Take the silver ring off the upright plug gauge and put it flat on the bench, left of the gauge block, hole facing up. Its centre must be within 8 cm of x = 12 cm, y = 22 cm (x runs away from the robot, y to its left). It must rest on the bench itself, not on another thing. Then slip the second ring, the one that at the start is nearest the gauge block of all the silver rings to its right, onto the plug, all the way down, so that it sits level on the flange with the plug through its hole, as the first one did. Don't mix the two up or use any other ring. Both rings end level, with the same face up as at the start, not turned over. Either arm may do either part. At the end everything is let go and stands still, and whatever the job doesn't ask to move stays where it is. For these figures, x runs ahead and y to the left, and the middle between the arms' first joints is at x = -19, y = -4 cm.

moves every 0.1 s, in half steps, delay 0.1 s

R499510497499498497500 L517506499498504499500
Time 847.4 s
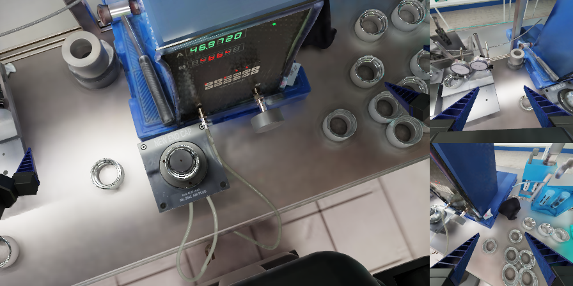C579 R590668319444557560574502567104e644639216 L410670279493558581600501508104e419673178

R496520494499494497500 L534510499497510501500
R494530492497490497500 L558518498496516501500
R493536489497490497500 L568524497496520501500
R495532490497492495500 L562520497496518501500
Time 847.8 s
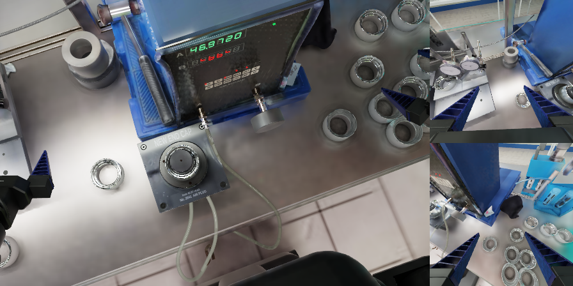C579 R589673317442560555570501572104e644640217 L420673279501560580600502498104e420673178

R493536489497490495500 L562520497496516501500e496496494
R491542489497486495500 L568522497494518500500e495494496
R492546487496486494500 L571524494493520502500
R490546486496488494500 L571522496495520503500
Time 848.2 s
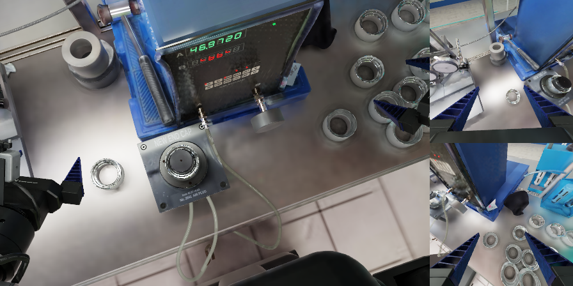C579 R588682315440563549563500578104e643641218 L434677278510563577599502485104e420673178

R490548486496486494500 L573520497496522501500
R492548487496486492500 L571520496496520501500
R492548487496488494500 L570520498495520503500
R490548486496486494500 L570522498495520503500
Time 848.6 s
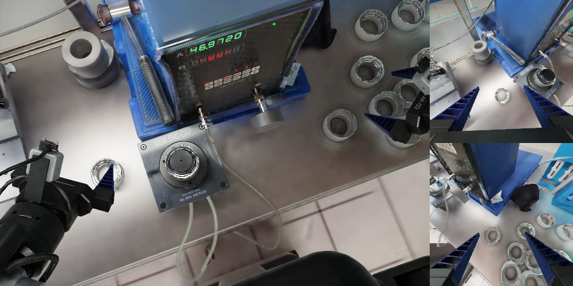C579 R586692312438567541555499583104e643642220 L448682278520566572596502471104e421674181

R492546487496486492500 L570520498496520501500
R492546487496486492500 L571520496494520500500e497496522
R492548487496486494500 L571520496495520503500e496494526
R492548487496486494500 L571520496495522503500
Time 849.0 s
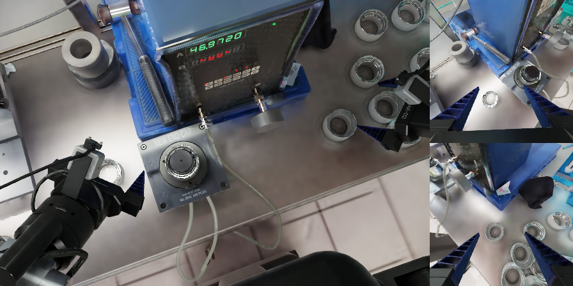C579 R584701309438571533546499589104e643643223 L463687277529569566591502458104e421675186

R492546487496486492500 L570520498496520501500
R494540487496488492500e493522515 L564520498496518501500
R495534490497490495500e492526510 L554518497496516501500
R492526493499492497500 L540514499496512501500
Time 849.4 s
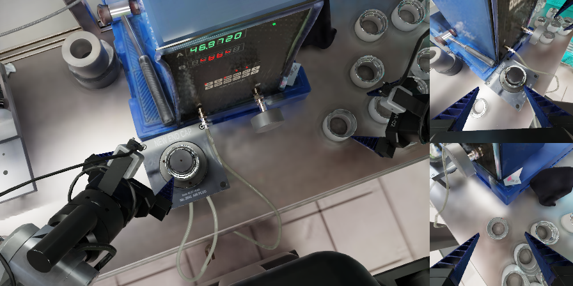C579 R582710306439575526538499593104e642646226 L476690277538571559584501446104e422675191

R497516497 L521508501497506501500
R499512497 L518506502499504502500e494492511
R499514497499496497500 L521506501498506499500e494492511
R497514497 L522506499498506499500
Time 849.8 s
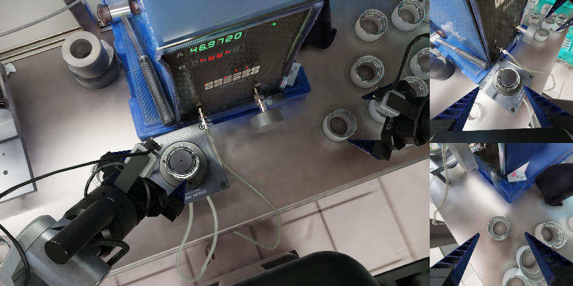C579 R582713305439576523535500594104e641648227 L481692276540572556581500442104e423675194

R498510499e493520502 L517506499497504501500
R498508499500496500500e492524499 L515504501
R497504501 L510504501500504500500
R500506500 L509504499
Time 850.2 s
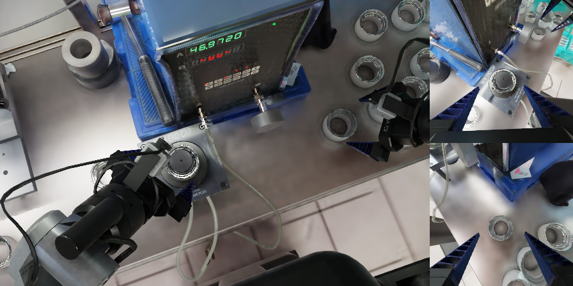C579 R581715305439576522533500594104e640650227 L484693276541573555580500439104e424675196

R499508497499498497500 L511504499
R499506497 L511504499498502499500
R498504499e496512501 L509502499
Re494514498 L504502499
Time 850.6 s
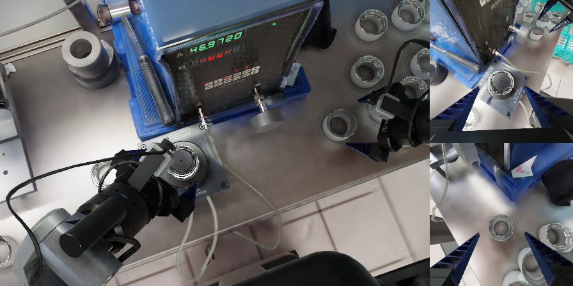C579 R581716304439577520532500595104e640651228 L486693276542573554579500439104e424675197

Le493492502
R499498504 Le493492502
hold
hold
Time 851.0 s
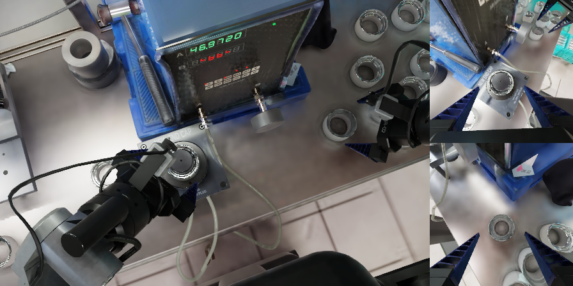C579 R581716304439577521532500595104e640653228 L486694276542573553579500439104e424675197

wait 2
R496510501 L503512505
R491520501 L506522508
R489528503500500500490 L506532508500502500489
R488530504500500500490 L505532510500502500489
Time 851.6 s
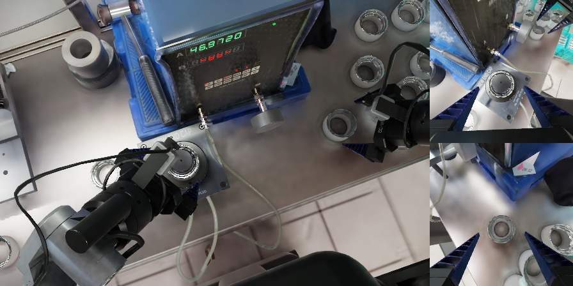C579 R580719305439577521532500595102e639654228 L487696277542573553578500438101e424676197

R489526503500500500494 L504530508498498499494
R491516501 L503518505
R494512500500498500493 L503514503500500500493
R495514503499500502493 L503514505500500500493
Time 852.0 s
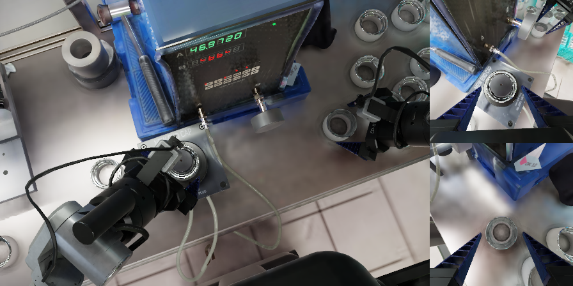C579 R578723305439577521532500595091e638657229 L487701279542573553578500438091e426678196

R495514503e491516501 L503516503
R496512501 L501512504
R496510501 L501512503
R496510501 L501512503
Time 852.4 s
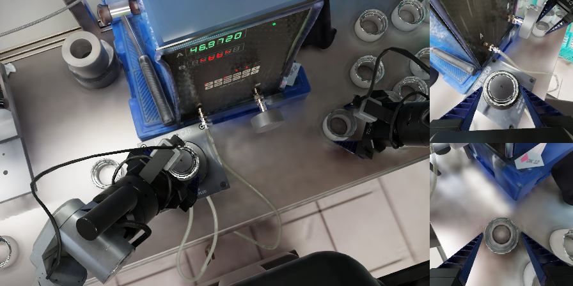C579 R577726306439576521532500595088e637659229 L488704280543573553578499438087e427678195

R496510501 L501512503
R498508499 L501508503
R500504500501500498468 L499506502500500500468
R500502500501500498468 L500502500500500500468
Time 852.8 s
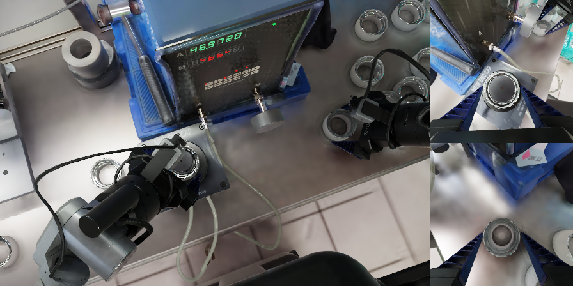C579 R576727306439577521533500595075e636659230 L488705281543573553578499438074e427679195

R498502499500498500481 L498502499500500500481
R500502500500498500488 L498502499500500500487
R501502498500500500488 L498502499500500500487
R501502498498500499488 L498502499500500500487
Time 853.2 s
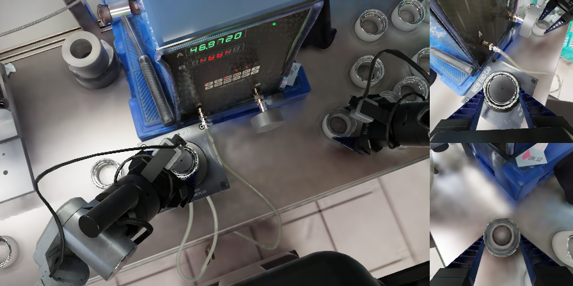C579 R576727306439576521532500595069e636659230 L488705281543573553578499438069e427679195

hold
hold
hold
hold
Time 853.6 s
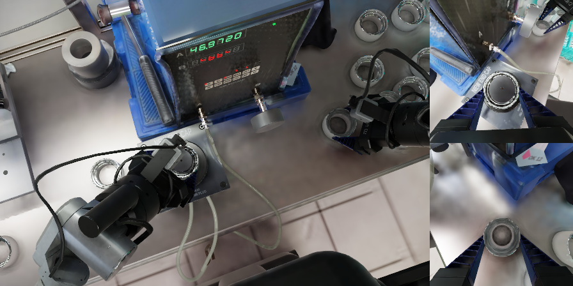C579 R576727306439577521532500595069e636659230 L488705281543573553578499438069e427679196

L498484499
L500466500
L501448503
L501442504
R495482496500498500490 L501436504
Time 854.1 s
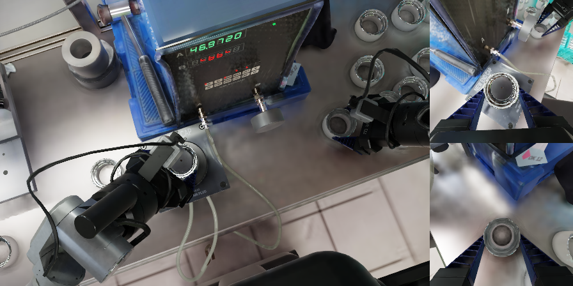C579 R576727306439577521532500595069e636659230 L488698280543574552578498438069e426676199

R492462493500494500490 L501434504
R469454485502492501490 L480450491504496501490
R451460475502492501490 L459470478504494501490
R444464466502490501490 L449482468502494501490
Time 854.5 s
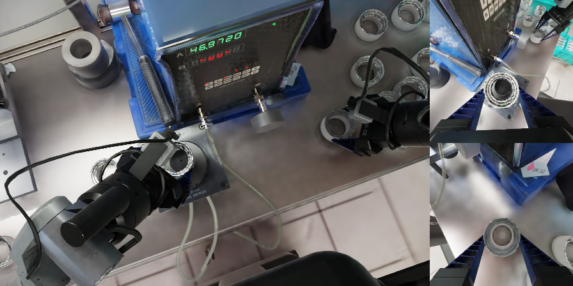C579 R570720302438577517528501596069e638656230 L484689278541574554580499440069e422672200

R444466466502490501490 L446492467503494499490e467482434
R444466466502492501490 L442500466503494499490e471484423
R442468464502492501490 L441506463500494500490
R460476476502492501490 L461502477
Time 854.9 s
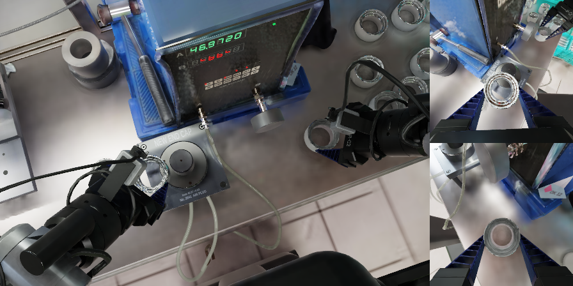C579 R559714294438577514523501597069e638655231 L472689270539574555582499443069e417670187

R457476477502492501490 L461508477502496501490
R449470470502492501490 L451512469502496501490
R441466463502490501490 L442518464500494500490
R459476478502492501490 L461510477
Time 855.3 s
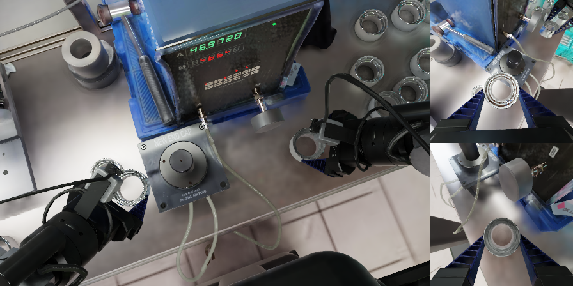C579 R550709288437577511518501598069e638654234 L462692264537574556584500445069e417669173

R456476479502492501490 L461518477501494498490
R448472472500492500490 L452526473503492499490
R439464467502488501490 L446534467500490500490
R458474480504492501490 L465522478
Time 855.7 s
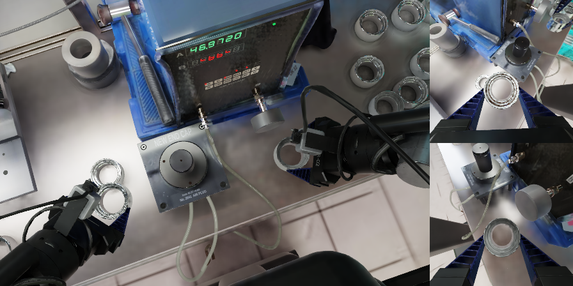C579 R540705282437577507512501599069e636654241 L453697258535574558586500449069e421670161

R454474487504494501490 L466524480501496498490
R441470487500494500490 L459534478503494499490
R433464486502492501490 L449544470501492498490
R453474491504494501490 L465528480500494500490
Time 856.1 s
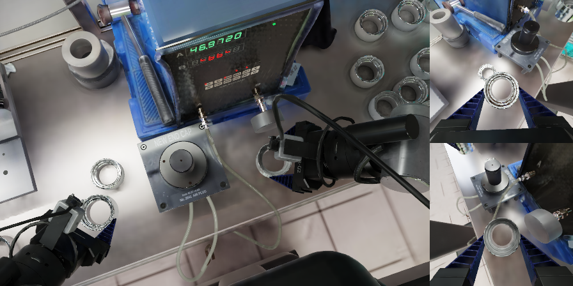C579 R530700280437578505509501600069e630656251 L445704253533573560587500451069e426671152

R451474496 L472528484498494499490
R441470501 L469538485500494500490
R430464502501496503490 L465546480501492498490
R451476503 L477530488
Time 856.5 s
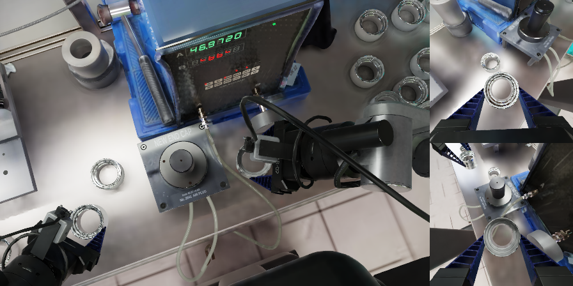C579 R519695279437577504507501600069e621658262 L439712249531573560589500454069e431671147

R450478504 L485528493
R439476505500498500490 L491534497
R427472505 L491542495
R450480504 L494526498
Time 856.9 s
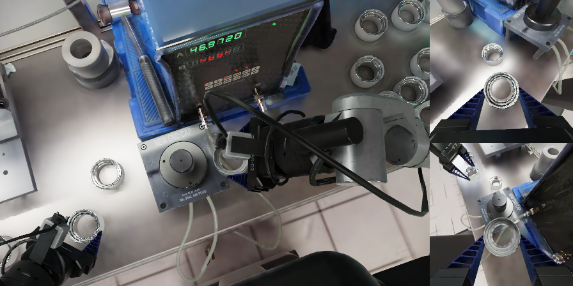C579 R509691280437577503506501600069e611659270 L436718248531573561589499455069e434673144

R449488502501506503490 L497528501
R441492501501516503490 L499534502
R441492495501514503490 L501534503
R453492497502510501490 L499526502
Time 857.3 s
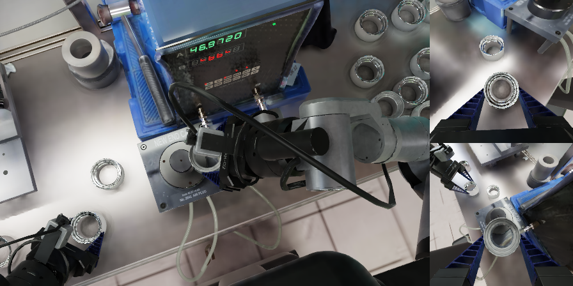C579 R497689280437577509514500599069e597661277 L436726247531573561590499455069e437674144

R463496498500510500490 L499512502
R469498498500510500490
R473498497500508500490
R478496497501506503490
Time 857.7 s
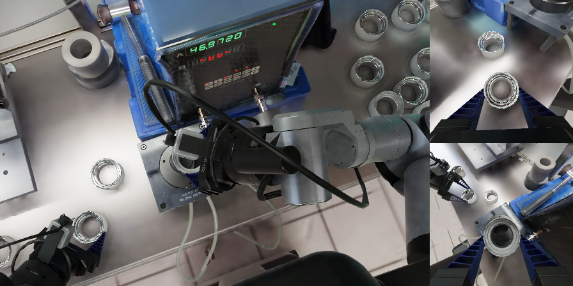C579 R491690280438577513522500598069e588662279 L436727248531573561590499455069e437675144

R482498498
R484498497500504500490
R485496499e490486511 Le491490497
R487496500501502503490e494484511 Le489490496
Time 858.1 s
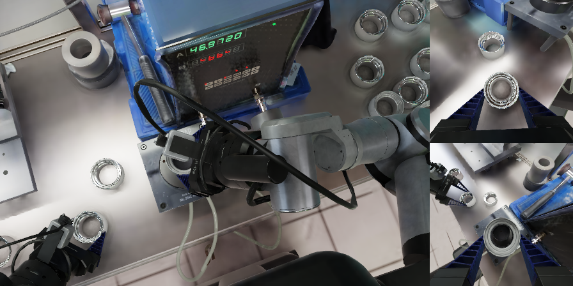C579 R487690279439577515525500597069e584662279 L436727248531573561590500456069e437675144

R489496503501504503490
R487496500
R490496499
R496496501
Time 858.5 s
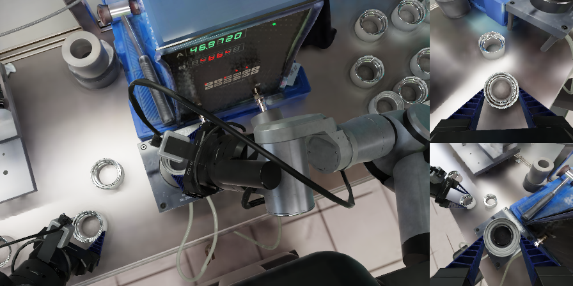C579 R486690279438577517526500596069e583661280 L435727248531573561590500456069e436674144

R497496501
R497496501
R498496499
R498494499
R498496499
R497496501
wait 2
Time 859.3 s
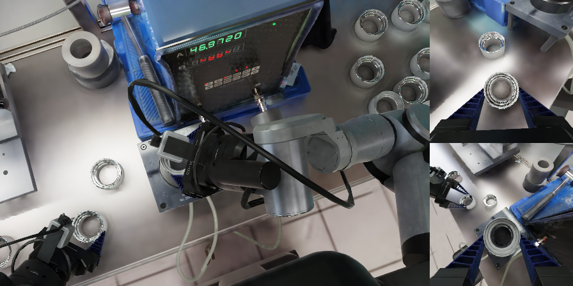C579 R486690279438577517526500596069e583661280 L436727248531573561590499456069e436674144

hold
hold
R500508500 L502500501500500500527
R502516501 L502500501500500500527
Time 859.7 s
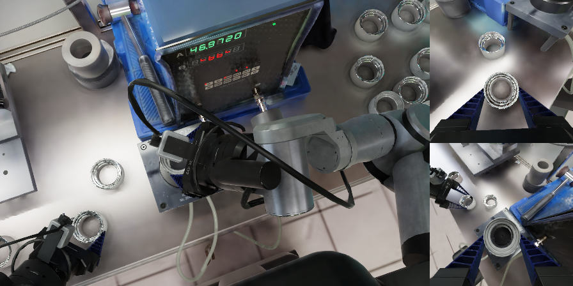C579 R485689280438576517527500596069e583661280 L436727248531573561590499456076e436674144

R504522499 L499490502501500503518
R504522501 L497482503
R504522501 L496478501
R506522502 L496478501
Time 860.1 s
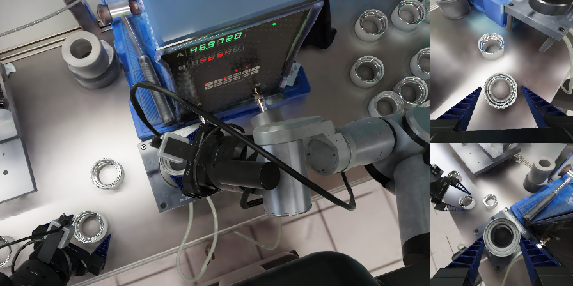C579 R485692280437575517526500596069e584663279 L436725247531573561590500456094e436673144

R509526499 L496478499
R509530497 L497478497
R511534497498500493490 L495480496
R511532499 L495480496
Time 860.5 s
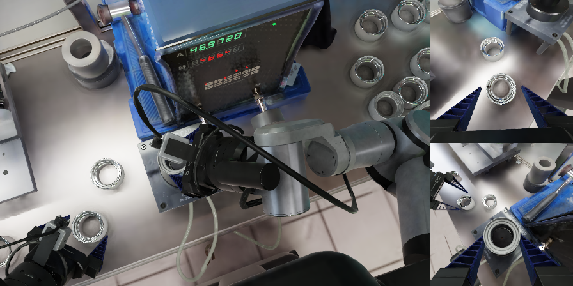C579 R485696280438576517526500596068e585664278 L435721247531573561590500455094e435671143

R504524499 L496480494
R504524499 L496480494
R504524499 L494480494
R500500500500500500490 L500500500
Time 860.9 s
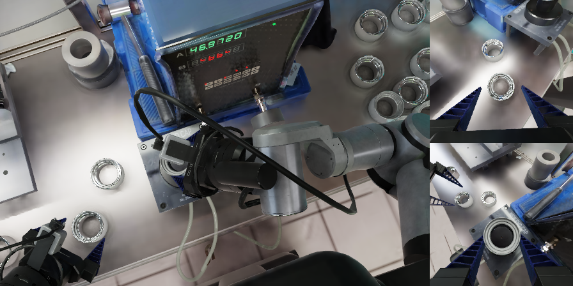C579 R485699280438576517526500596068e586665277 L435718245531573561590500455094e434670142

R500500500 L500500500
hold
R502506501 L497494501
hold
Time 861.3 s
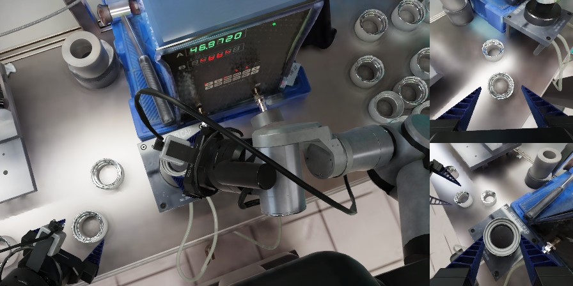C579 R485699280437576517526500596068e587666276 L435718245530573561590500456094e434670141

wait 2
R502502501505502510490
R502500501508506522490
R503500497508506526490
R505502497508506526490
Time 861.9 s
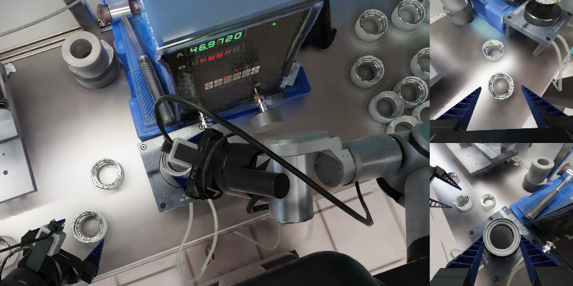C579 R485699280429567522529499596068e593669272 L435718245530573561590500456094e434670141

R504512499504504514490
R503520499
R501518498
R501516498
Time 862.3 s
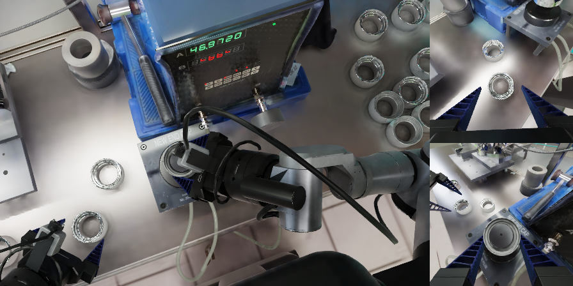C579 R486701280425562525531499595068e599673267 L435718245530573561590500456094e434670141

R501514498
R501508498
R501508498
R501510498
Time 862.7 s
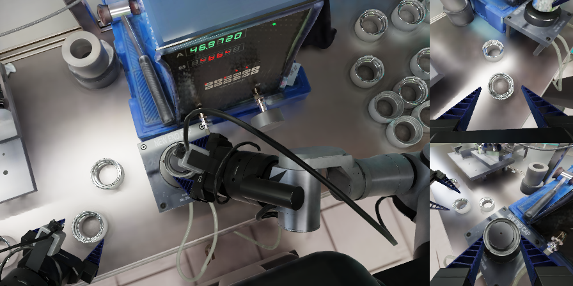C579 R486703280425561525531499595068e599674266 L435718245530573561590500456094e434670141

R501514498
R501510498
R501506498
R501504498
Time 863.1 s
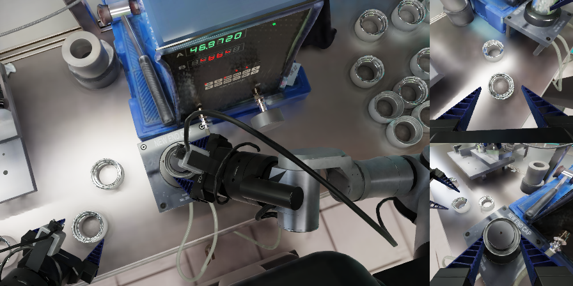C579 R486704280425561525531499595068e600674265 L435717245530573561590500456094e434670141

R501504498
R501504498
R503504499
R503504499
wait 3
R503502499500500500514 L497494497
R502502501500500500513 L496486492
R499480502500500500514 L494478487
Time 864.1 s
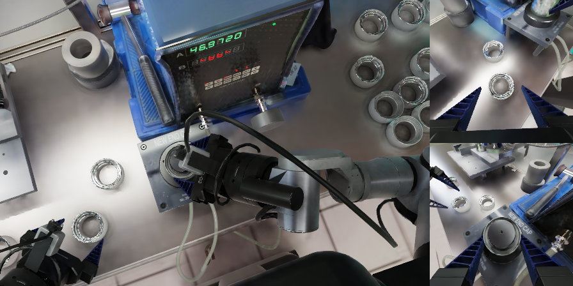C579 R486705280425562525531499595075e600674265 L435716245530573561590500456094e434669141

R497458501502500501506 L493472483
R506438500503494503510 L492474485
R514438496501488503507 L494482487
R514444503501488503500 L495486490
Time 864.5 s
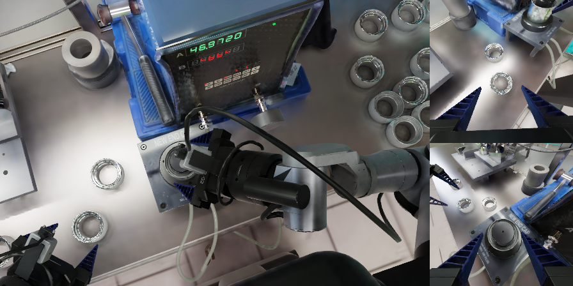C579 R488697279425563521527500596090e600670269 L433710242530573561590500455094e433667139

R508456501501492503500 L496490492
R508466501504492501505 L497496495
R509472497502490501505
R509474499501492503500e515488501
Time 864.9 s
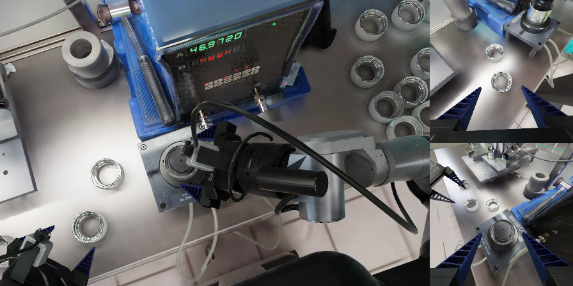C579 R491691278424563515520500598095e604664271 L433709242530573561590500456094e433666138

R506476500501496503500e511494499
R506482500501496503500
R506486500
R504486499501496503500
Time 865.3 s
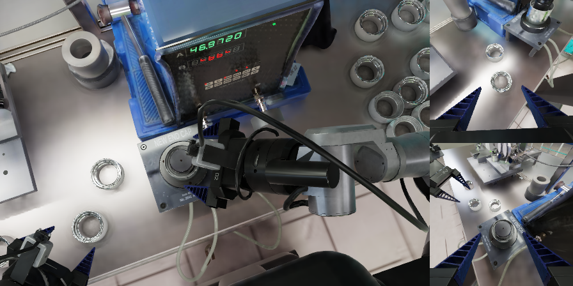C579 R492688278423562514517499599095e606662272 L433709241530573561590500456094e433666138

R503486497
R504486501500498500500
R504488499
R501490503
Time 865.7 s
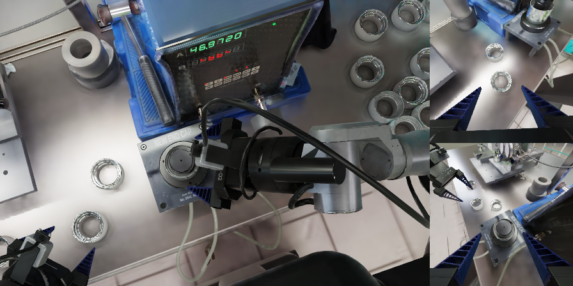C579 R493686277423562511515500599095e607660272 L433709241530573561590500456094e433666138

R499494502
R497494501
R497494501
R498496499
hold
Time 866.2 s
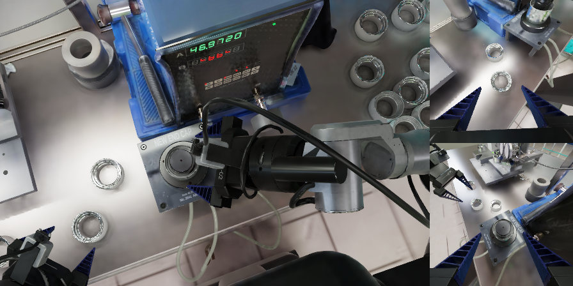C579 R493686277423562512514499599095e607660272 L433709241530573561590500456094e433666138

hold
hold
hold
hold
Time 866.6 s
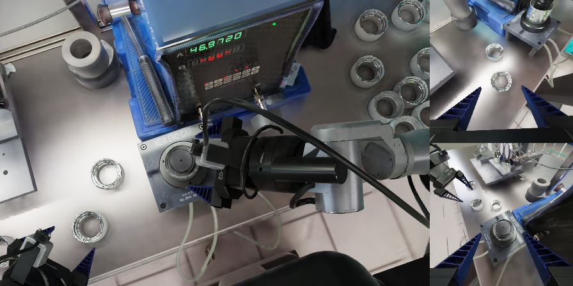C579 R493685277422562512514500599095e607660272 L433709241530573561590500456094e433666138

hold
hold
hold
hold
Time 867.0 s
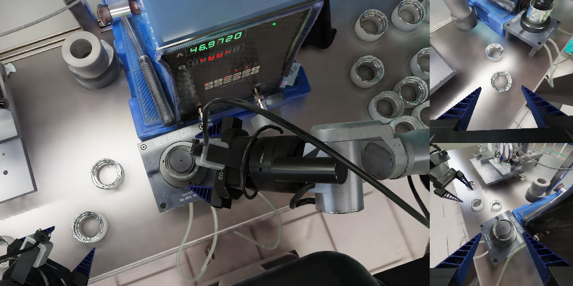C579 R493685277422562512514500599095e607660272 L433709241530573561590500456094e433666138

hold
hold
hold
hold
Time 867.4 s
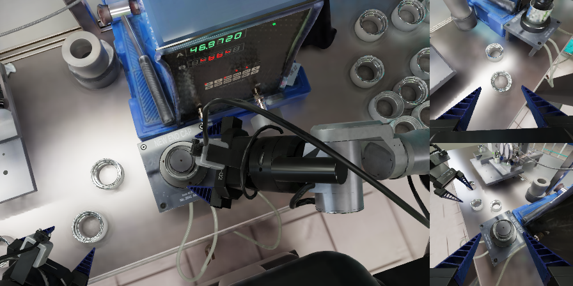C579 R493685277422562512514499599095e607660272 L433709241530573561590500456094e433666138

done
